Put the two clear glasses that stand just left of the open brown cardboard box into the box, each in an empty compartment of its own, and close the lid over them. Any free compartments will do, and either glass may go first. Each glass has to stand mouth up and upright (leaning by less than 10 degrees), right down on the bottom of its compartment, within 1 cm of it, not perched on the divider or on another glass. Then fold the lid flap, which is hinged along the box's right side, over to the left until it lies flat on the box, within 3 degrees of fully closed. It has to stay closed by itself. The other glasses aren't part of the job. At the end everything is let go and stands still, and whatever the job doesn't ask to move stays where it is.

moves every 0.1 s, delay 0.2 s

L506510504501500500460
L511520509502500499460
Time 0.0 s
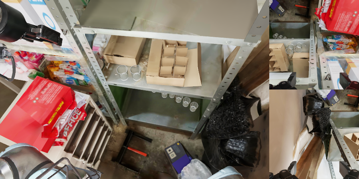C560 R604590304512588546403501524087 L427590345510588547403498524088

L522539517505500499460
L531554523507499498490
L539569529508499498460
L544578533509499497460
L547584535510499497460
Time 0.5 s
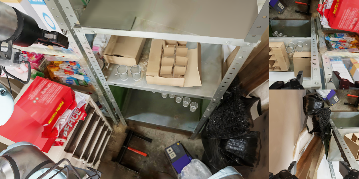C560 R604590304512588546403501524087 L431598348510586550403498523056

L549587536510499497460
L549589536510499497460
L550590536510499497471
L548589536510499497487
L546588535510499497495
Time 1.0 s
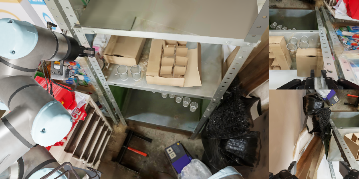C560 R604590304512588546403501524087 L447626360513580559402499522008

L541584535509499497500
L537581534508499498500
L529575534506499498500
L522571534504499499500
L515564533
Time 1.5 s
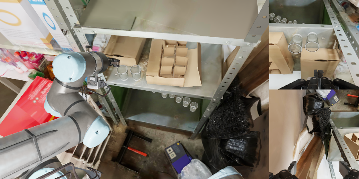C560 R604590304512588546403501524087 L461651372514573566402500521004

L510558531
L506541524
L504527516
L502515509
L501507505
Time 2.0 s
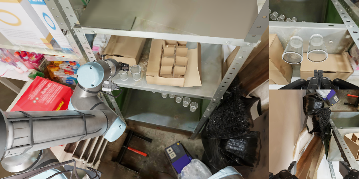C560 R604590304512588546403501524087 L465668380514572568402500520004

L500503502
hold
hold
hold
hold
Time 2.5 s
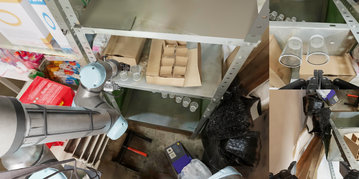C560 R604590304512588546403501524087 L465670381514572568402500520004

hold
L500506501
L500512503
L500518503
L500521504
L500521503
L499520502
L499519501
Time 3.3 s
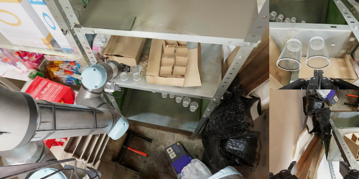C560 R604590304512588546403501524087 L465674382514572568402500520004

L499519500
L499514499
L499510499
L499506499
L500504499
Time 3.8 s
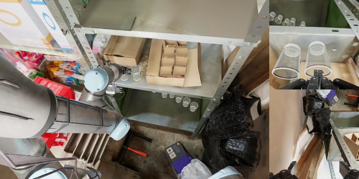C560 R604590304512588546403501524087 L465679383514572568402500520004

L500502499
hold
hold
hold
hold
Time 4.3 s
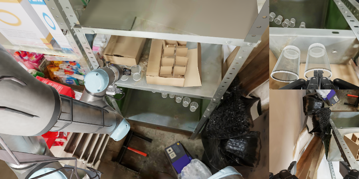C560 R604590304512588546403501524087 L465680383514572568402500521004

L500500500500501500532
L500500500500501500532
L500499500500501500532
L500499500500500500532
L499499500500500500523
L499500500500500500515
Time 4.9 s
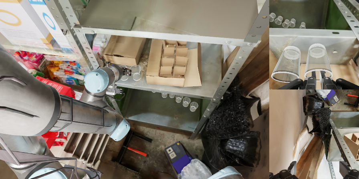C560 R604590304512588546403501524087 L465680382515572568402500521016

L499500500500500500515
L500489500500500500515
L500478500500500500515
L500460500500500500515
L501445501500500500515
L506433500500500500515
L511427499500500500515
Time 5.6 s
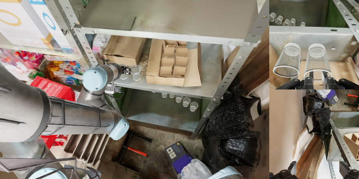C560 R604590304512588546403501524087 L465675382515572568402500521021

L535441496500502500515
L558458492500503500515
L578476490500504500515
L591488488500505500515
L598495487500505500515
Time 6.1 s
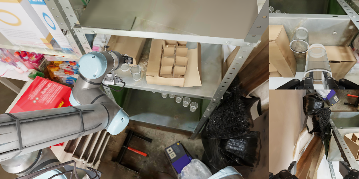C560 R604590304512588546403501524087 L471658381515572567403500522021

L601500486500506500515
L603502486500506500515
L604503485500506500515
L602503485501506500515
L599503486501505500515
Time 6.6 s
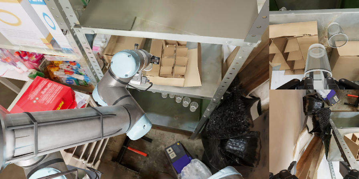C560 R604590304512588546403501524087 L500656378519572566404500528021

L586503487500504500515
L574503489500504500515
L552502492500503500515
L533501495500502500515
L519501497500501500515
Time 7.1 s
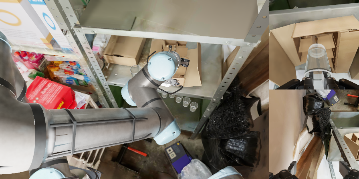C560 R604590304512588546403501524087 L529657373523572565406500533021

L510501498500500500515
L506501499500500500515
L503500499500500500515
L502500500500500500515
L501500500500500500515
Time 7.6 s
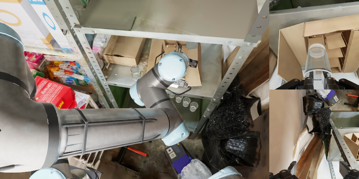C560 R604590304512588546403501524087 L533657373523572565406500534021

L500500500500500500515
L500500500500500500515
L500500500500500500515
L499500500500500500515
L500507500500500500515
L501513500500500500515
L501519500500500500515
L500524499500500500515
L500530499500500500515
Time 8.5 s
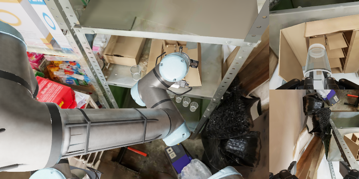C560 R604590304512588546403501524087 L534658373523572565406500534021

L499535499500500500515
L499540499500500500515
L499544499500500500515
L499541499500500500515
L499538500500500500515
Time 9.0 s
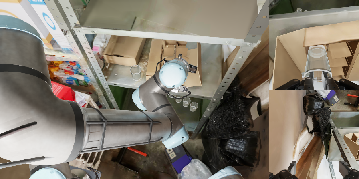C560 R604590304512588546403501524087 L534667372523572565406500534021

L499530500500500500515
L499524500500500500515
L499517500500500500515
L499511500500500500515
L499506500500500500515
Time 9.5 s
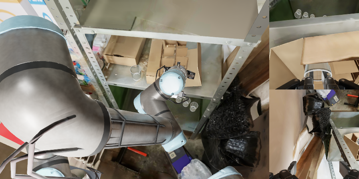C560 R604590304512588546403501524087 L534678372524572565406500534021

L499503500500500500515
L499502500500500500515
L499501500500500500515
L499501500500500500515
L499500500500500500515
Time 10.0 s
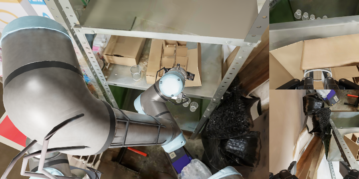C560 R604590304512588546403501524087 L534679372524572565406500534021

L500500500500500500496
hold
hold
hold
hold
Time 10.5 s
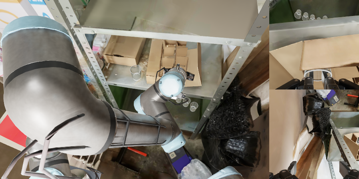C560 R604590304512588546403501524087 L534679372524572565406500534021

hold
hold
L500491500500500500486
L500483500500500500486
L498469500500500500486
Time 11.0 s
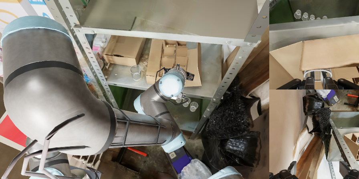C560 R604590304512588546403501524087 L534680372524572565406500534017

L496459501
L475459504500500500493
L455463507
L432475510
L416485512
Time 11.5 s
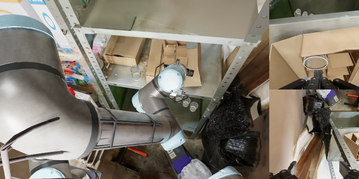C560 R604590304512588546403501524087 L531670373523572565406500534003

L407493514
L402497514
L401499514
L401500514
L418507512
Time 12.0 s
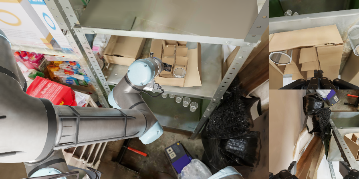C560 R604590304512588546403501524087 L504667377523572565406500534003

L434515509
L457514506
L474511503
L486507501
L493504500
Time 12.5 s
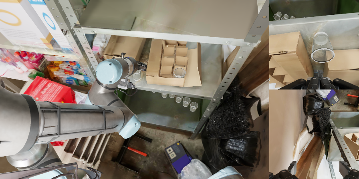C560 R604590304512588546403501524087 L484669381523572565406500534003

L497502500
hold
hold
hold
hold
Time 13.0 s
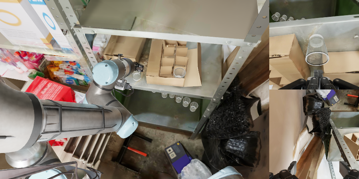C560 R604590304512588546403501524087 L482670381523572565406500534003

hold
L500506500501499500497
L500512500
L500517500
L501519499
L501519499
L501518499
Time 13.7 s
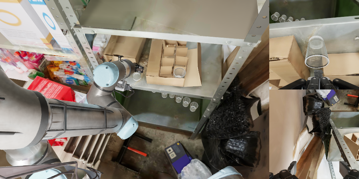C560 R604590304512588546403501524087 L482673381523572566406500533002

L501517500
L500517500
L500513500
L500509500
L500505500
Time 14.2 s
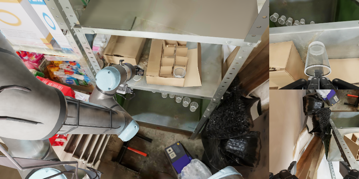C560 R604590304512588546403501524087 L482679381523572566406500533001

L500502500
hold
hold
hold
hold
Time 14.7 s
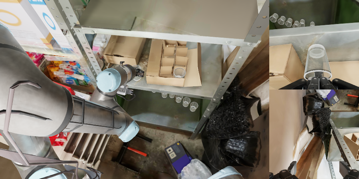C560 R604590304512588546403501524087 L482680381523572566406500533001

L501499500500500499535
L501499500500500499535
L501499500500500499535
L501499500500500499535
L500499500500500500526
L500500500500500500516
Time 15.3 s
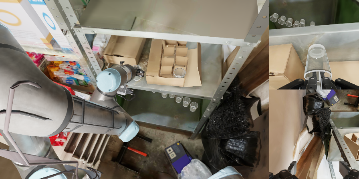C560 R604590304512588546403501524087 L482680381523571566406500533020

L499500500500500500516
L499500500500500500515
L499488500500500500515
L499477500500500500515
L500457500500500500515
L500441500500500500515
L511431499500500500515
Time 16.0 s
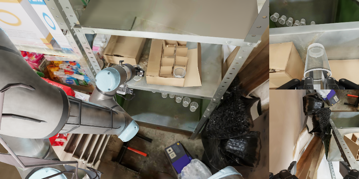C560 R604590304512588546403501524087 L482677381523572566406500533021

L521427498500500500515
L546445493500500500515
L568463490500500500515
L585481487500500500515
L595493485500500501515
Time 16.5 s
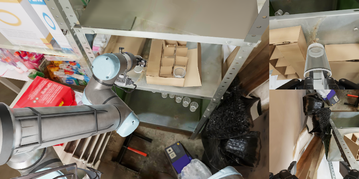C560 R604590304512588546403501524087 L488658380523572565406500533021

L589499486500500501515
L580502487500500501515
L557502490500500500515
L537502494500500500515
L521501496500500500515
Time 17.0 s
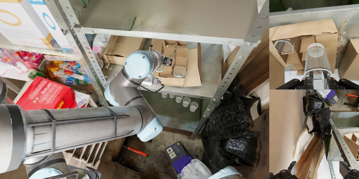C560 R604590304512588546403501524087 L512657376523572565406500533021

L511501498500500500515
L506500499500500500515
L503500500500500500515
L502500500500500500515
L501500501500500500515
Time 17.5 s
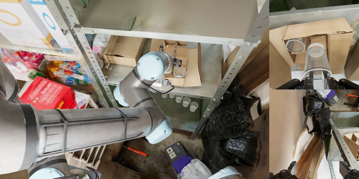C560 R604590304512588546403501524087 L519657375523572565406500533021

L500500500500500500515
L499500500500500500515
L499500500500500500515
L499500500500500500515
L498506501500500500515
L497512501500500500515
L497519501500500500515
L497524501500500500515
L498530501500500500515
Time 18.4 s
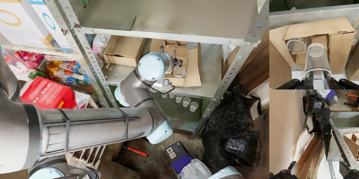C560 R604590304512588546403501524087 L519658375523572565406500533021

L499536500500500500515
L500540500500500500515
L500543500500500500515
L500540500500500500515
L500536499500500500515
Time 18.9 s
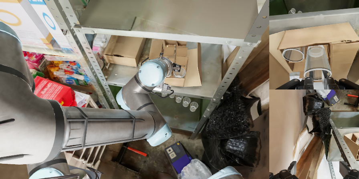C560 R604590304512588546403501524087 L519668375523572565406500533021

L500529499500500501515
L499524499500500501515
L500516499500500500515
L500510500500500500515
L500506500500500500515
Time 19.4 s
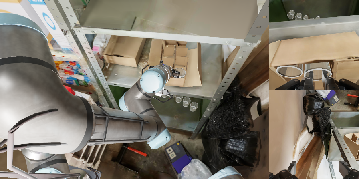C560 R604590304512588546403501524087 L519677375523572565406500533021

L500503500500500500515
L499502500500500500515
L499501500500500500515
L499501500500500500515
L499501500500500500515
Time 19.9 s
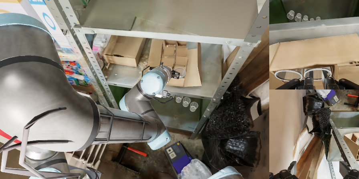C560 R604590304512588546403501524087 L519679375523572566406500533021

L500501500500500500496
L500500500
hold
hold
hold
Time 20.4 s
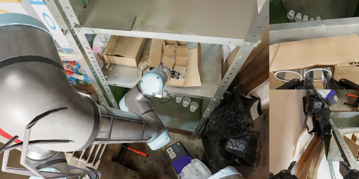C560 R604590304512588546403501524087 L519679375523572566406500533021

hold
hold
L500491500500500500483
L500482500500500500483
L502468499500502500483
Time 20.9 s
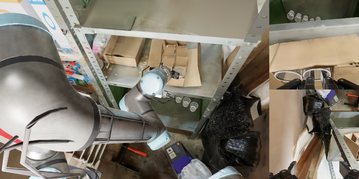C560 R604590304512588546403501524087 L519679375523572565406500533017

L504456499501503499490
L512440495503510498491
L520427491505517497500
L536424483506523496500
L549426476507528495500
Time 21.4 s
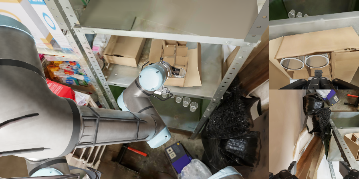C560 R604590304512588546403501524087 L520670374525572565407500536000

L562440473507528495500
L571453471507527495500
L574467476506522496500
L575477480505517496500
L571492486504513497500
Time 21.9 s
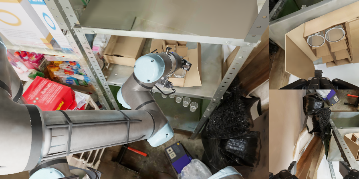C560 R604590304512588546403501524087 L534650368545566560419501559000

L567503490503510498500
L554518494502507498500
L541530497501505499500
L522534501501503499500
L506535503
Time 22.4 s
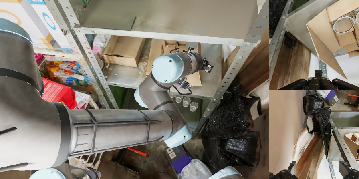C560 R604590304512588546403501524087 L555650364555562556429500570000

L487525505
L472515506
L455506508
L444499509
L434501511
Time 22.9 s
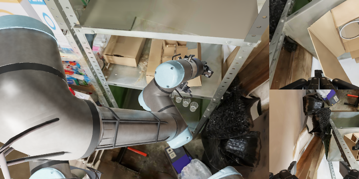C560 R604590304512588546403501524087 L554657365556562555430500571000

L427505511
L426512511
L426518511
L431523510
L435527509
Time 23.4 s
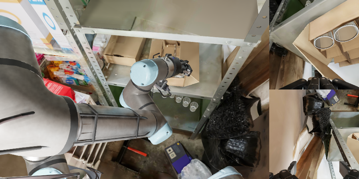C560 R604590304512588546403501524087 L533659369556562555430500571000

L446529508
L454531506
L464529505
L471527504
L479522503
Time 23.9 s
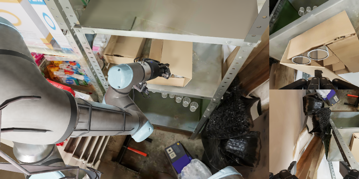C560 R604590304512588546403501524087 L517666371556562555430500571000

L485517502
L491511501
L495507501
L497504500
L499502500
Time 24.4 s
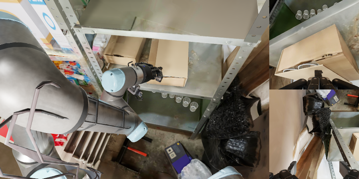C560 R604590304512588546403501524087 L511673372556562555430500571000

hold
hold
hold
hold
L498488496500500500540
L496477491500500500540
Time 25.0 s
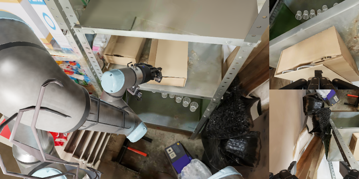C560 R604590304512588546403501524087 L511673372556562555430500571000

L487464478500500500540
L478455467500500500540
L469453456500500500540
L462454449500500500540
L463460450500500500540
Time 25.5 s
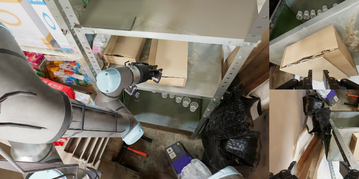C560 R604590304512588546403501524087 L508666368556562555430500571033

L465466455500500500540
L475477467500500500540
L484486479500500500532
L491492488500500500516
L496496494500500500508
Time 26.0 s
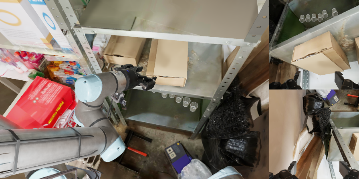C560 R604590304512588546403501524087 L497655355556562555430500571076

L498498497500500500506
hold
hold
hold
hold
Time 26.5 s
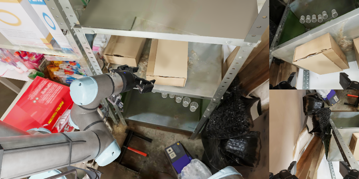C560 R604590304512588546403501524087 L496653352556562555430500571088

hold
hold
hold
hold
hold
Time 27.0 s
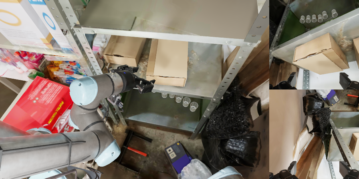C560 R604590304512588546403501524087 L496653352556562555430500571088

hold
hold
hold
hold
hold
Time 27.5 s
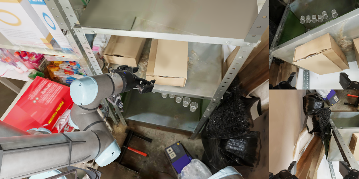C560 R604590304512588546403501524087 L496653352556562555430500571088

hold
hold
